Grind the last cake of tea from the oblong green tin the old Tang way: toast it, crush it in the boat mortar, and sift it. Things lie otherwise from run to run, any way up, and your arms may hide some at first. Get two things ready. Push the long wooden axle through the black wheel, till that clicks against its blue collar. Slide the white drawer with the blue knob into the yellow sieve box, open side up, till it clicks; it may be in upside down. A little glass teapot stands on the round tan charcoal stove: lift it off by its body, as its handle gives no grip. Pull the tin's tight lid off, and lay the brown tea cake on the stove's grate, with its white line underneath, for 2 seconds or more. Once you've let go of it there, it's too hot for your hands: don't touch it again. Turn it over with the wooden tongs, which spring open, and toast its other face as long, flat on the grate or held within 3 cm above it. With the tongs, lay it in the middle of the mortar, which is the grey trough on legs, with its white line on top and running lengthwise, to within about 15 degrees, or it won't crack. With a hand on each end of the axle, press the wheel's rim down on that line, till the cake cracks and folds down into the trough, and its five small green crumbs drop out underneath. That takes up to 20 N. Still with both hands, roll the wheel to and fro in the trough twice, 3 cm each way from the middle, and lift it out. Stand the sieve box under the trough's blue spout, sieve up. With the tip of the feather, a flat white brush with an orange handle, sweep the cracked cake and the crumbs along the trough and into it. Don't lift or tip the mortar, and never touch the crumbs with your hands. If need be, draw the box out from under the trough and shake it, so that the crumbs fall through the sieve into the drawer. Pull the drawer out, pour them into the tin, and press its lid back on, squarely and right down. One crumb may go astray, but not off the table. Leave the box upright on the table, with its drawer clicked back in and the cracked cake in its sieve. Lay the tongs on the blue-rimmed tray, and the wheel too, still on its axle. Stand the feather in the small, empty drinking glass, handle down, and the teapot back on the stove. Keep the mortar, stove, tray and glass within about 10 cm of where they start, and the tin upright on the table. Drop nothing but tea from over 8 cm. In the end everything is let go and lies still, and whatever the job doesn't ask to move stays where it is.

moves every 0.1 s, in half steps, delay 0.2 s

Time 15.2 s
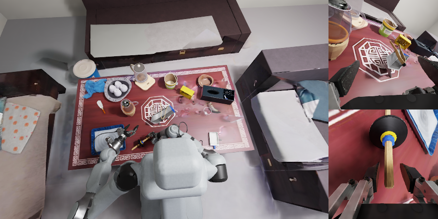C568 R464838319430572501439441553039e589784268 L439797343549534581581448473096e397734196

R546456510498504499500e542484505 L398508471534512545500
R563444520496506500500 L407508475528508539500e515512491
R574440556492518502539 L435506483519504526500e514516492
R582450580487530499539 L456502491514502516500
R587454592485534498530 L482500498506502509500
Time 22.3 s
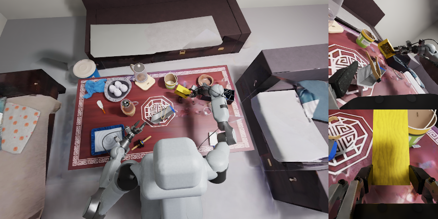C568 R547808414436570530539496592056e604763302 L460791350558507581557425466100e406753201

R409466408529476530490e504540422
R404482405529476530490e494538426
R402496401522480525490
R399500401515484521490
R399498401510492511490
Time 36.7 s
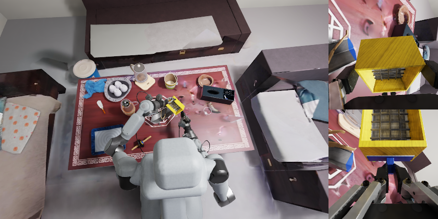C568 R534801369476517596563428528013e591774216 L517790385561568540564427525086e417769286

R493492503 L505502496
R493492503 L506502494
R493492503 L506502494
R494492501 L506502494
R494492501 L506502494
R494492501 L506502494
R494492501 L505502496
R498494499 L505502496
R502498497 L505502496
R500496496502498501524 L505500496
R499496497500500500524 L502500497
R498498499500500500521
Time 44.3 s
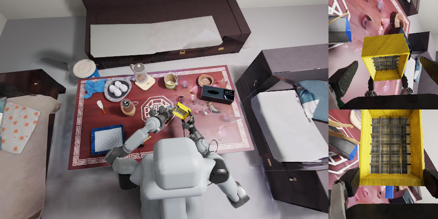C568 R540799363469526591552424539086e609765219 L520785366555561557555422531100e415773269

R512536590469478490490 L391528460523508524500e410432392
R519536620465472488490 L424522471515506517500
R522540631461470487490 L446522478508504514500
R523546637459470486490 L474512489503502507500
R523548637458470488490 L488512493
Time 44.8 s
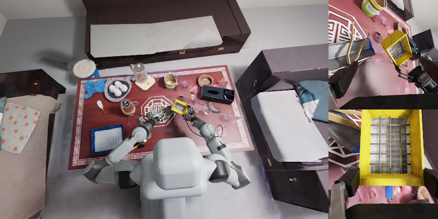C568 R541809379454552572537437569086e615768246 L497786360550557565569428510100e394760249

R522552634456470487490 L495508497
R525552634455472486490 L495508497
R531556595454472488490 L495508497
R537564554452472486490 L495508497
R546574491452474486490 L495508497
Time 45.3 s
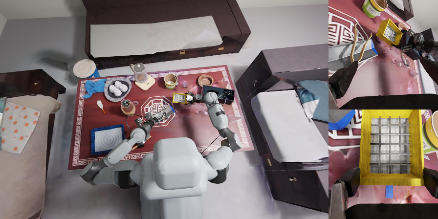C568 R544822407446579530506468595086e608763297 L495787359549557566570429509100e391757246

R545578443454472488490 L495508497
R519570436470484491490 L494506499
R485556446484496495490 L496504500
R456544454494498499490
R444540461e505526477
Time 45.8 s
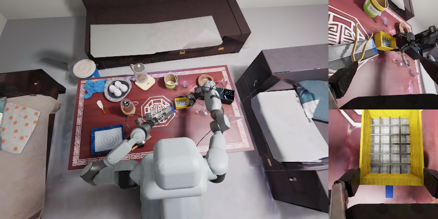C568 R550838401452587491484501599086e591751323 L495787359549557566570429509100e391757246

R449524468e513518480
R462516469
R472508478
R471506482
R484506488
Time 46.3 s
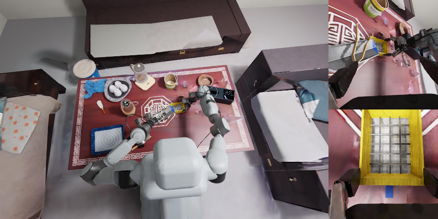C568 R539844393452587489483503599086e592756318 L495787359549558566570430509100e391757246

R495506492
R500506496
R500506496
R500506496
R500504496
R500506496
R500506496
R500504496497500501516 L485502502
R500504496497500501516 L469504504
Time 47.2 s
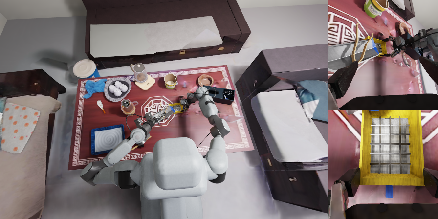C568 R536844392452587490483502598086e592757316 L495787359549558566570430509100e390756246

R502504497500500500514 L429506515
R500498500500500500506 L399510522
R508484503e520486503 L369514529505498508500
R517470503e530478505 L360516528508498514500e457404459
R541446507505506503500 L361518526516498524500e466410464
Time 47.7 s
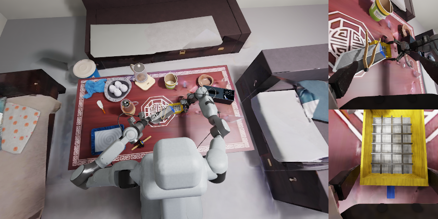C568 R536845391451587489483503598100e594757315 L480788361550557565570429508100e383744241

R547430501506512509500 L364516526524498534500
R560436483511530521500 L369518522532500543500
R560444469515542533500 L374518520536502551500
R571456450513548536500e618508338 L377522515535502553500
R566452451514550537500e597496337 L379520516538502552500e496472491
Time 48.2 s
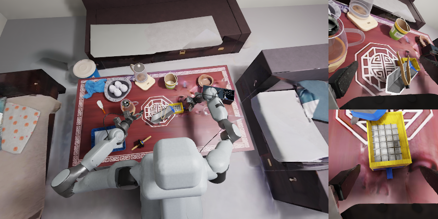C568 R547831391441581503499496600100e610755304 L445790369533553578588452495100e374721235

R567452450515550536500 L390520514534502547500e503504483
R566454447515548536500 L401520511528500539500
R567454450514548537500 L433512510519498526500
R568456451514550537500 L455510505511498516500
R568458444512546533500 L482504503506500506500
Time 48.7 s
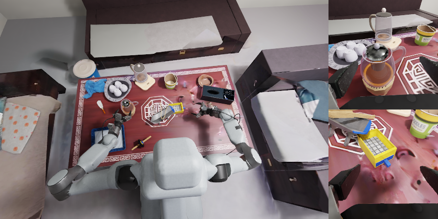C568 R564818381428554544546491588100e631754264 L419792374516537592599495485100e373715233

R568458436510542530500 L493500503
R566454428508532521500
R564456417506524518500e485466384 L504496500
R563454407504514509500e486456394 L504498500
R561456399502506504500 L504498500
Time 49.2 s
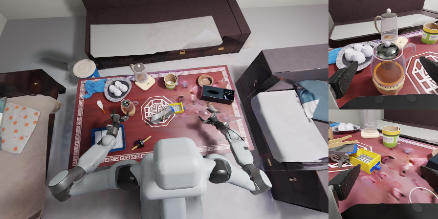C568 R580807367438530573576499565100e633746233 L414793375513534593599500486100e374717232

R554460413 L504498500
R544470426 L504498500
R529478450 L504498500
R520486468 L503496502
R508490486 L502496501
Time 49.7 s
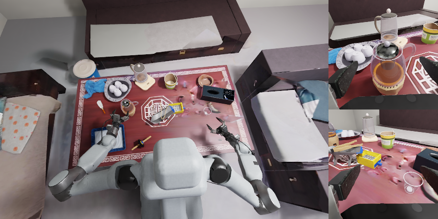C568 R592798346440527576579501562100e631735213 L414793374514534593599500485100e374717232

R503496495
hold
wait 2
L504508512
L506514525
L505524545
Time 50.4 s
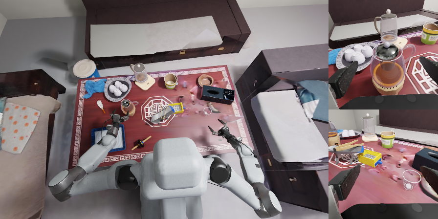C568 R594797343441527576579501562100e630732210 L415792375514534593599500485100e374719232

L506530563
L506530563
L503526556
L502524546
L502524542
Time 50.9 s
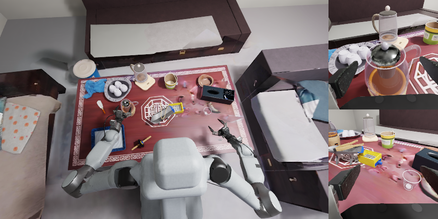C568 R594796343441527576579501562100e630732210 L417799386514534593599500485100e380737233

L502520534e524544518
L501516529e519536514
L498508515
L496502507
hold
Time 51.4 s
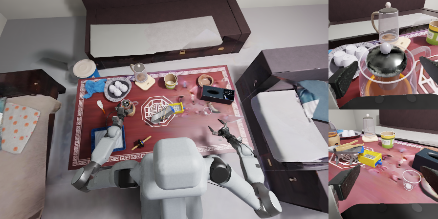C568 R594796343441527576579501562100e630732210 L418804394514534593599500485100e385748238

hold
L499502502500500500460
L499502502500500500460
L500502500500500500460
L502502501500500500460
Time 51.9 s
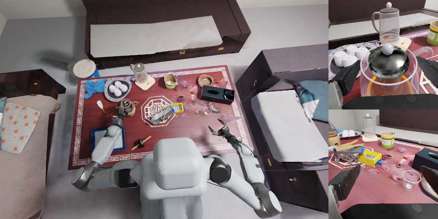C568 R594796343441527576579501562100e630732210 L418804395514534593599500485087e385748238

L502502501500500500460
L502502501500500500460
L500486500
L500472500
L524458510502496501490
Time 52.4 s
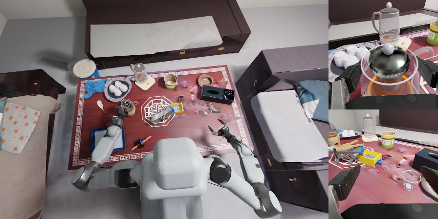C568 R594796343441527576579501562100e630732210 L418804395514534593599500485081e386749238

L548446525503490502490
L597454542506486499490
L624466551507482497490
L631492551505482496490
L619506548504482498490e617606559
